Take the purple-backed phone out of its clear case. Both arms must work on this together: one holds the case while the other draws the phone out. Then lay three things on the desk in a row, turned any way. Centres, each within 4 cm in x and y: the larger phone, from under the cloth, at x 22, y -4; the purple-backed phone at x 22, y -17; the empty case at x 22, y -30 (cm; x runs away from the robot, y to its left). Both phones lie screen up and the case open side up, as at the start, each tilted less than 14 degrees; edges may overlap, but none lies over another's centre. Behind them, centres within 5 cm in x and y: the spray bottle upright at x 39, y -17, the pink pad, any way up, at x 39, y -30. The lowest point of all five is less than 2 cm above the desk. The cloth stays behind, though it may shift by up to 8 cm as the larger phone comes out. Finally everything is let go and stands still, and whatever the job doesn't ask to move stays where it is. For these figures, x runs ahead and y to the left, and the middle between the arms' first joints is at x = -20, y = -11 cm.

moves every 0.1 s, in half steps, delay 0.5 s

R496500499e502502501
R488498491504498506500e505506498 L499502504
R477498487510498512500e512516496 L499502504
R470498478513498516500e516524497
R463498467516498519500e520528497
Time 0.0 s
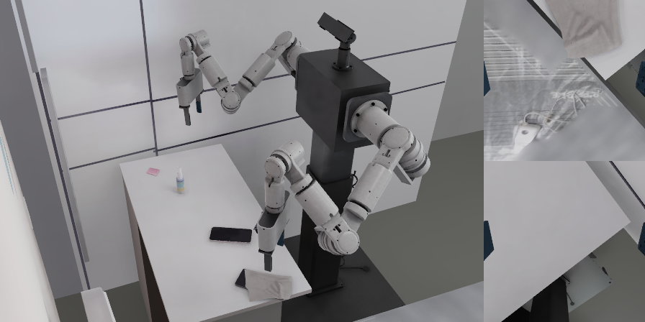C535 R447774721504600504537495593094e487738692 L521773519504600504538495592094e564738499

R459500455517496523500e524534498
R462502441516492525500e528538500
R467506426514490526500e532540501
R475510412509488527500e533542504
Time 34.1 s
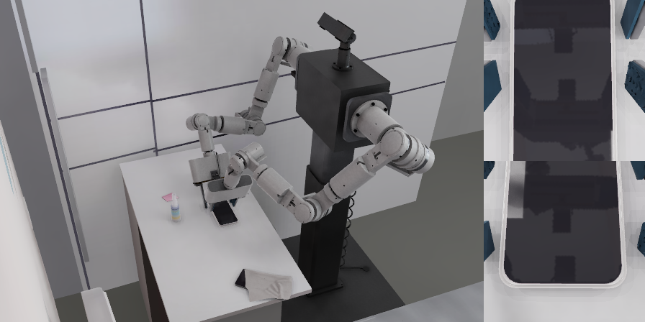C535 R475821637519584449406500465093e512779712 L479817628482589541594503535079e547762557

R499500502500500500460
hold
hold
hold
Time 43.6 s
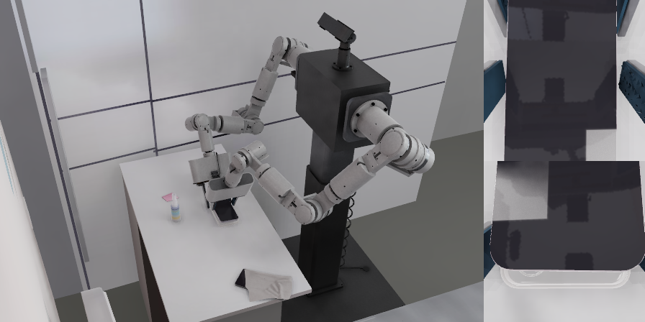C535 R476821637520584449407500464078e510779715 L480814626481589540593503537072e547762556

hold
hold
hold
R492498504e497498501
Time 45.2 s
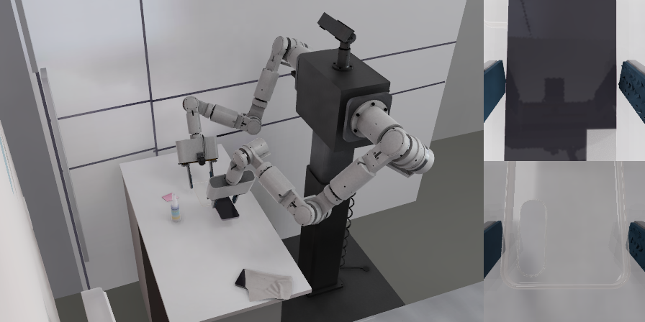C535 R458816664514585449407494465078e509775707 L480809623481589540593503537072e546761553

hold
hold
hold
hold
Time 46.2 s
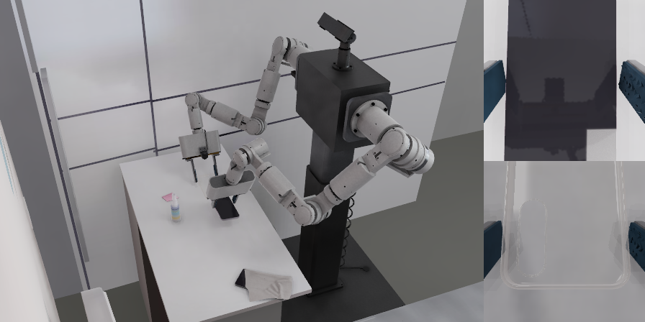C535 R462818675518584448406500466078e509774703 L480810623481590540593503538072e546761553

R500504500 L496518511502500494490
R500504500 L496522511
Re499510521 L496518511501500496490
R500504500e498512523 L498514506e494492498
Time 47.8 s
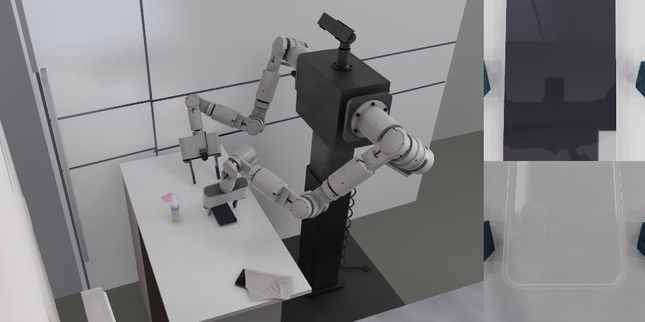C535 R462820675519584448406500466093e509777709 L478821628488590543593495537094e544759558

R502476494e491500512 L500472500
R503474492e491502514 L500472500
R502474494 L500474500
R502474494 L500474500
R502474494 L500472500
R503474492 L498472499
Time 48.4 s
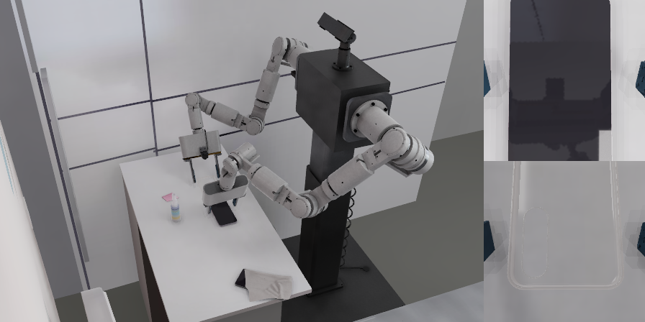C535 R462818674519583448406500466093e509777709 L478817628488590543593495537094e544758558

R501484496e491500514 L498484499
Re494504517 L500496500
hold
hold
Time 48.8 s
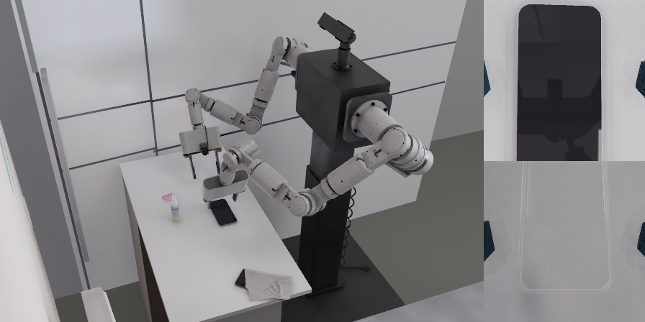C535 R463811672518583448406500466093e507776710 L478811628488590543593495537094e542756557

hold
L501502479499494497500e506508489
L506506421494480493500e517520466
L512508351490464488500e532532437
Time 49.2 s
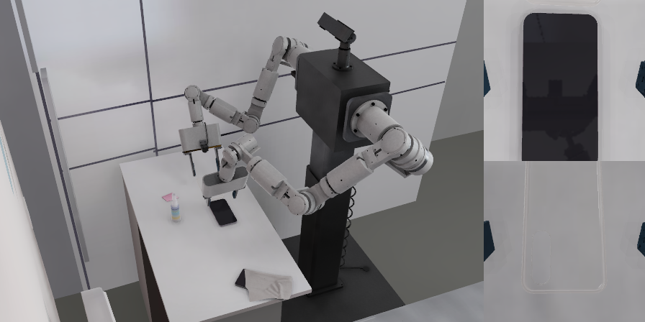C535 R462809672518584448406500467093e506776711 L478809628488590543593495537094e542755556

L524508291483450483500e543538418
L540502253478440484500e555538409
L558494244477434487500e564534408
L572488264476436489500e562526418
L568484314479450492500e549514437
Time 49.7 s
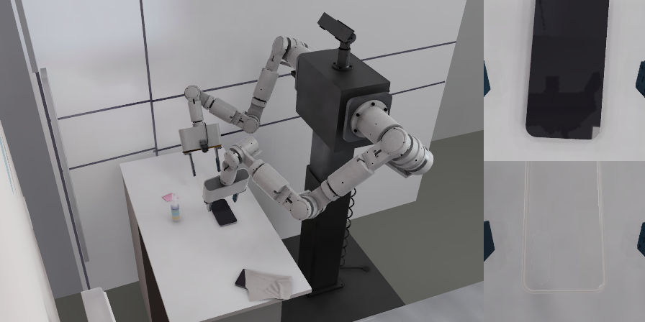C535 R462809672518584448406500467093e506776711 L480809612487592537586492551094e546759549

L547486389487470495500e531508462
L519494460494488498500e511502487
L503500492
hold
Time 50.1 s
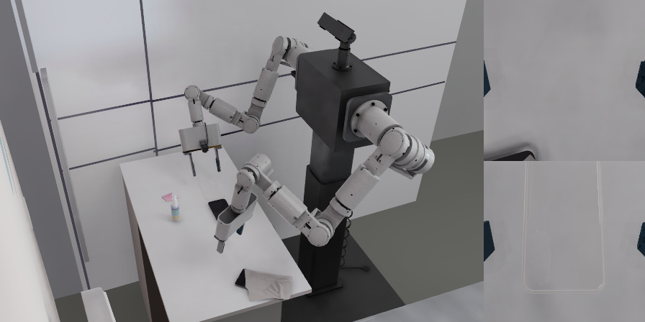C535 R462809672518584448406500467093e506776711 L489808565484597517556495583094e555765534

hold
hold
L498524499e511510500
L496568494e529528502
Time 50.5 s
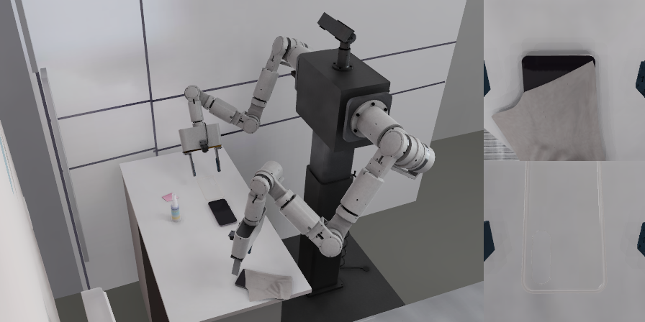C535 R462809672518584448406500467093e506776711 L497805545485599506539500592094e562767526

L498576493e532530505
L501536498e516514502
L500506500
hold
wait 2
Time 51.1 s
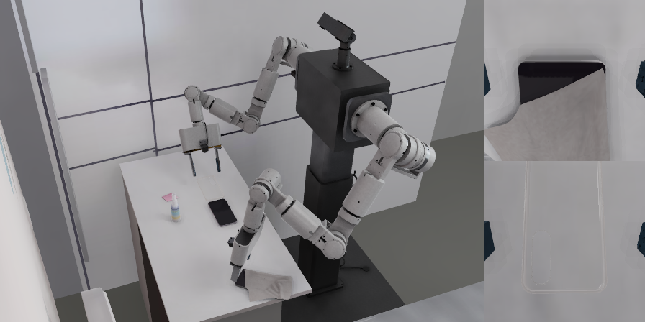C535 R462809672518584448406500467093e506776711 L497816544485599506538500592094e565770527

L502512501
L502524501
L502518501502498501500
L502510501
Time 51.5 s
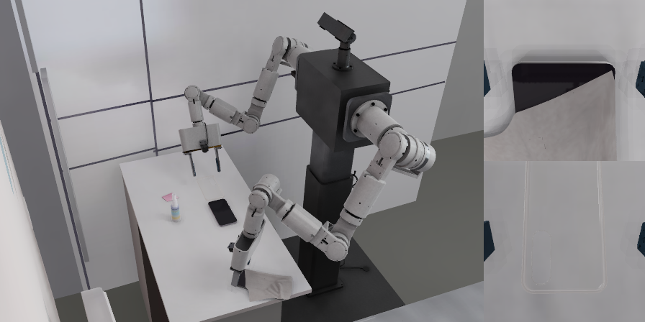C535 R462809672518584448406500467093e506776711 L497817544485599506538501592094e566771527

L500510500
L500508500
L500508500
L500506500500502500460
L500502500500502500460
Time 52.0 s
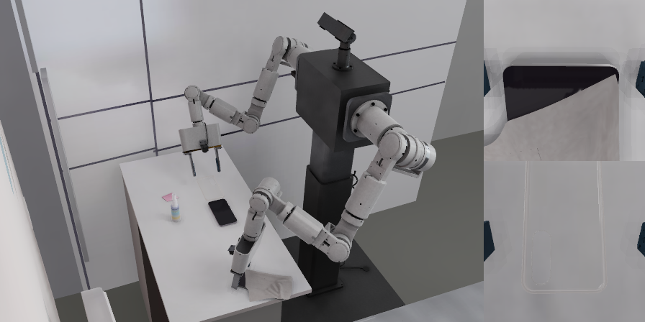C535 R462809672518584448406500467093e506776711 L497821544484599506538500593094e568772527

L500500500500500500460
L500500500500500500460
L500500500500500500460
L500500500500500500460
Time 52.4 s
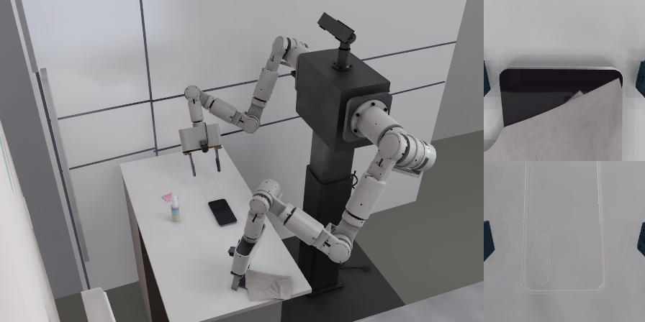C535 R462809672518584448406500467093e506776711 L497822544484598507538500593082e569773527

L500494500
L500488500
L505486510510500495490
L509488522521500491490
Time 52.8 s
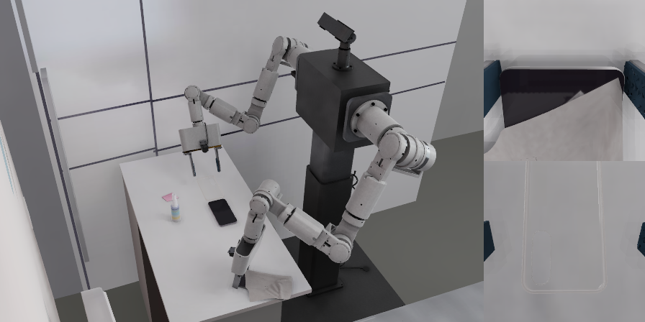C535 R462809672518584448406500467093e506776711 L497822544484598507538500593075e569773527

L506492519515500493490
L504492518517500494490
L506490524522500491490
L505492517515500495490
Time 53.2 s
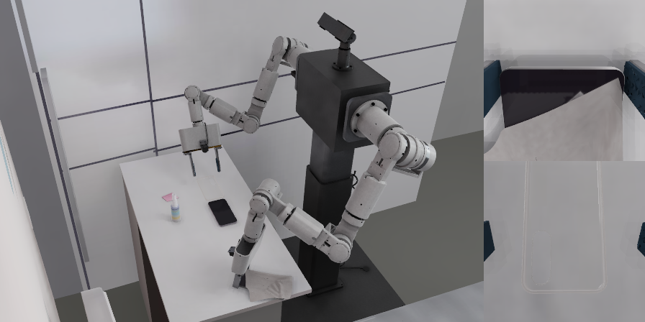C535 R462809672518584448406500467093e506776711 L498820545486599509538497592075e568772527

L502490518515500493490
L504488525523500489490
L501492515515500495490
L500492517517500495490
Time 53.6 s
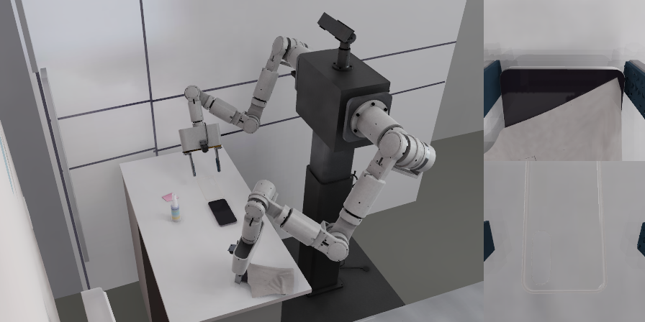C535 R462809672518584448406500467093e506776711 L499819550492597524537480591075e566770527

L501490526525500490490
L501494515515498493490
L498492516515498495490
L497490525523500489490
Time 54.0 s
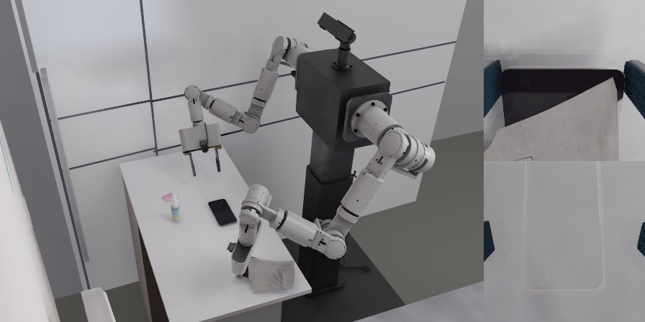C535 R462809672518584448406500467093e506776711 L500817553497593535536468588075e564768527

L493490525515494495490
L488492526504488500490
L494498517500490500490
L493494514500492500490
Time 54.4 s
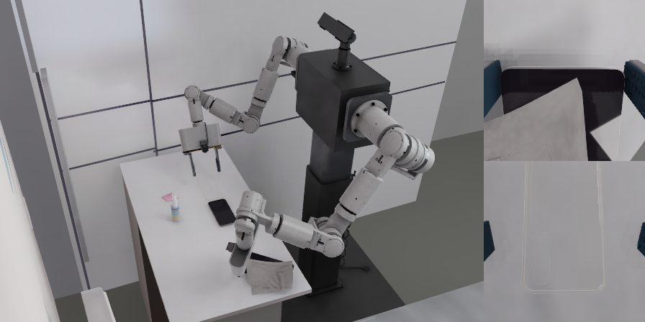C535 R462809672518584448406500467093e506776711 L500816557501588547534455583075e562767527

L491490518500490500490
L492490516500490500490
L497496509
L494490511500494500490
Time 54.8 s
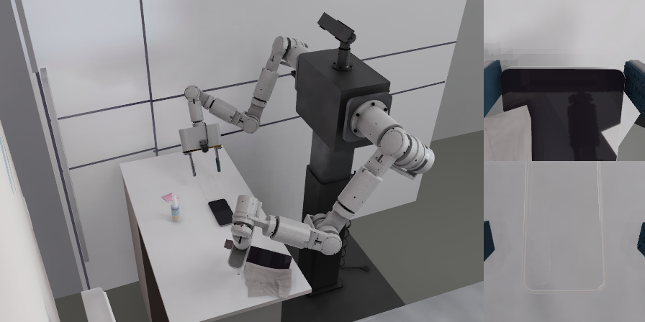C535 R462809672518584448406500467093e506776711 L498814563501584555527447580075e561767529

L490484516500488500490
L489484517500488500490
L490482516500490500490
L490478516500492500490
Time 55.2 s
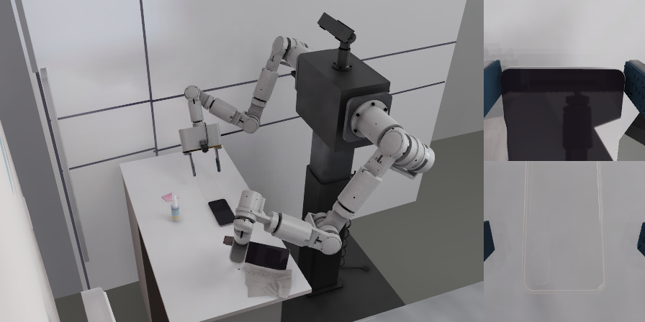C535 R462809672518584448406500467093e506776711 L497812565498584555523447582075e561768531

L490480516500492500490
L491484512500492500490
L496492505
hold
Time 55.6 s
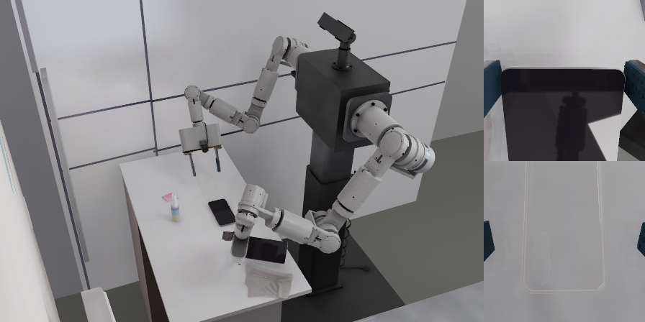C535 R462809672518584448406500467093e506776711 L495808569493584554515447583075e561769534

hold
hold
L499504504499500497490e497498501
L494512517495496492490e488494508
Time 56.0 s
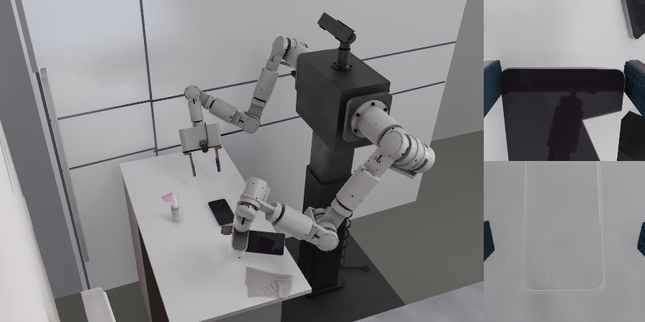C535 R462809672518584448406500467093e506776711 L493805571490584554511447584075e560769536

L486522533486490486490e478488520
L480532544478484484490e469482527
L475536550475482482490e462476535
L470536547469480486490e457470542
L465532543462476492490e458466544
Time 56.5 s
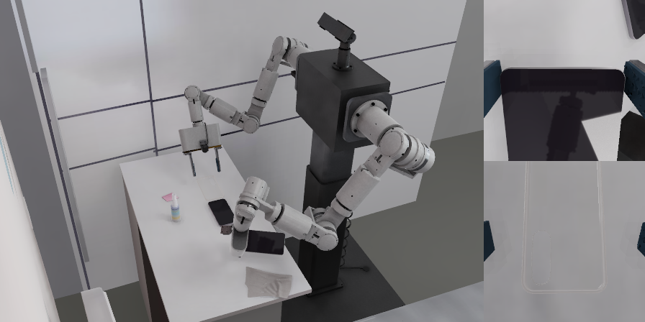C535 R462809672518584448406500467093e506776711 L493806572492584553509448585075e559769537

L461526537460476498490e459464547
L458516527462478505490e464464546
L454506519465480513490e470468542
L457500514473484516490e478472537
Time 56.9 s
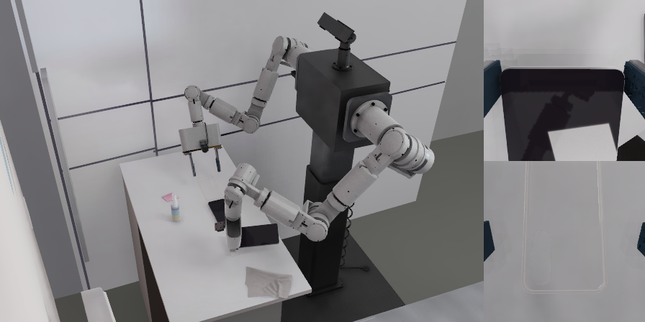C535 R462809672518584448406500467093e506776711 L488815583498594534488466593075e551763544

L465496508480488514490e483478528
L479494505486494508490e489486517
L492496504e495494507
hold
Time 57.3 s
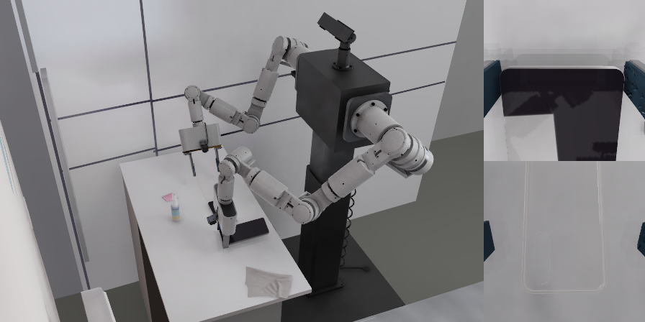C535 R462809672518584448406500467093e506776711 L478819589491600504470493595075e543757553

hold
hold
hold
L500512500
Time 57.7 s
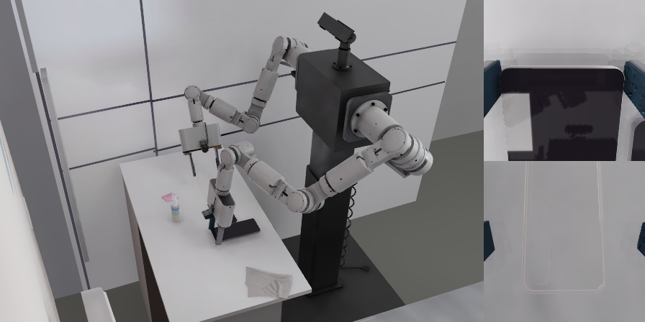C535 R462809672518584448406500467093e506776711 L474818590485599493465501594075e541753558

L500522500502500501490
L500518500
L501512498
L501506498
hold
L500500500500500500520
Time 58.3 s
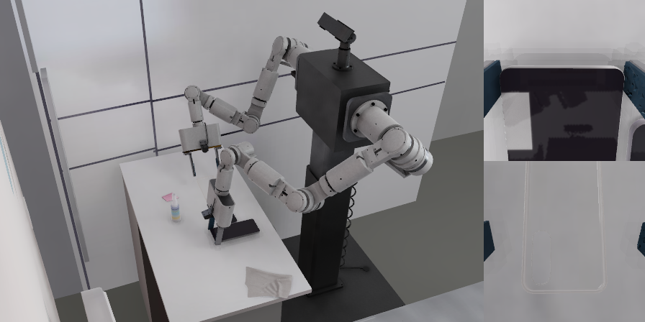C535 R462809672518584448406500467093e506776711 L473820591485599494465500594075e541753558

L500500500500500500520
L500500500500500500515
hold
hold
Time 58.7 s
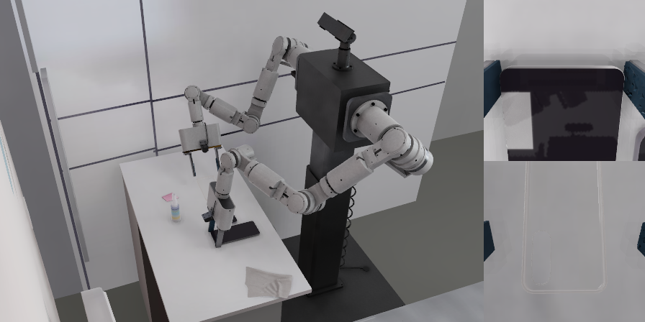C535 R462809672518584448406500467093e506776711 L473822590485599494465500594075e541754558

hold
hold
L500488500
L500476500
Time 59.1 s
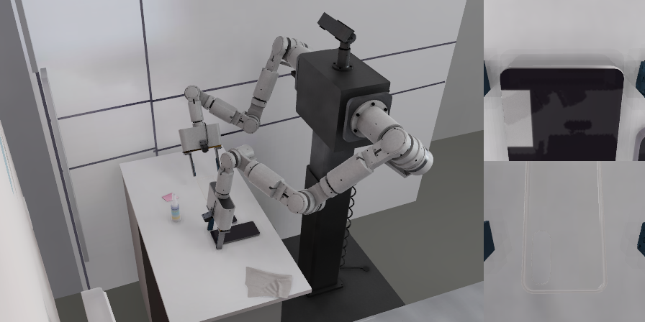C535 R462809672518584448406500467093e506776711 L473822590485599494465500594094e541754558

L500474500
L500474500
L500472500
L500472500
L500472500
L499472502
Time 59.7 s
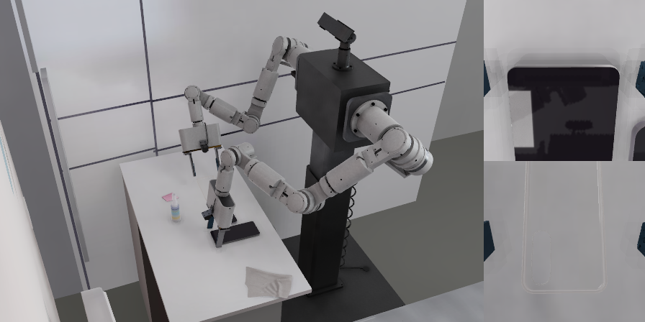C535 R462809672518584448406500467093e506776711 L473818590484599494465501594094e541753558

L500484500
hold
hold
hold
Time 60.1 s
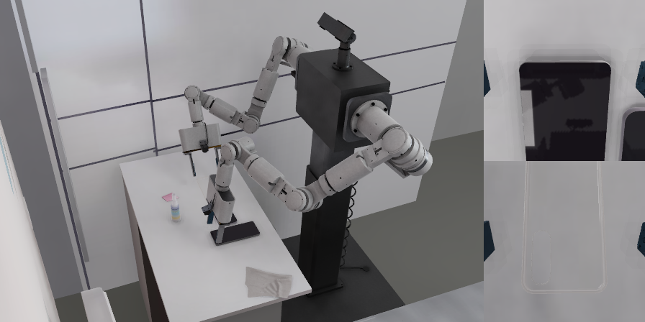C535 R462809672518584448406500467093e506776711 L473812590484599494465501594094e539751557

hold
hold
hold
hold
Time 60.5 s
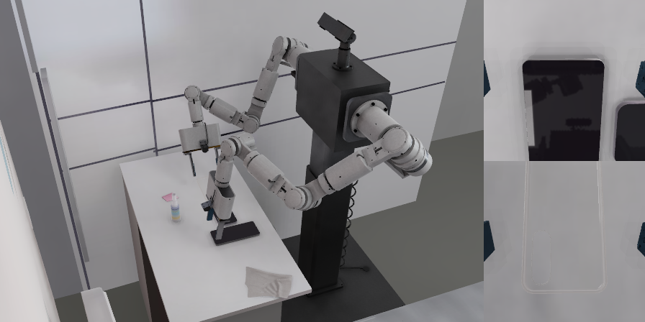C535 R462809672518584448406500467093e506776711 L473810590484599494465500594094e539750557

hold
hold
hold
hold
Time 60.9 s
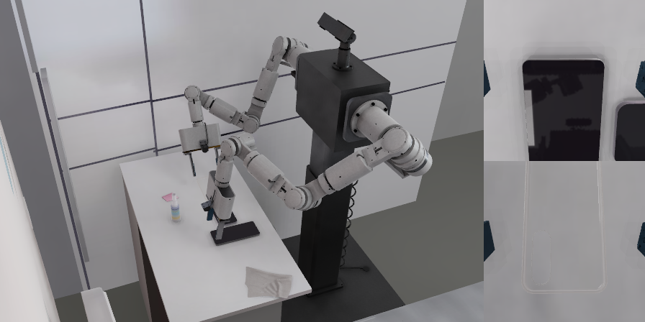C535 R462809672518584448406500467093e506776711 L473810590484599494465500594094e539750557

hold
hold
hold
hold
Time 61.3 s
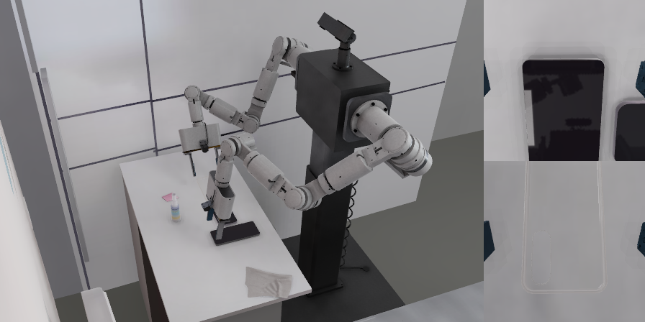C535 R462809672518584448406500467093e506776711 L473810590484599494465500594094e539750557

done
